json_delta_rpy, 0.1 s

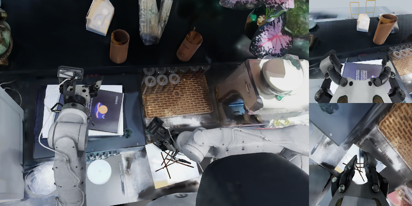R 344 -56 102, 30 31 -91, 73 -69 1, 19. L 561 236 295, 95 -16 -27, -16 -99 2, 120. Camera 163 188 1072, 33 -23 -92, -13 -97 20

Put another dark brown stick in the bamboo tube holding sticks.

{"right": {"grip": 0.17}}
